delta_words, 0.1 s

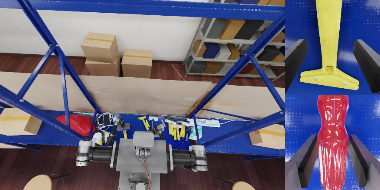R 152 1432 331, 1 100 -1, 100 -1 -4, 26. L -174 1407 396, -1 100 0, -98 -1 -19, 43. Camera 1464, 2 85 53, 100 -2 0

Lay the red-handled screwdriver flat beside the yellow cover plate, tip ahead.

R right 0 close 6 L right 0 close 1
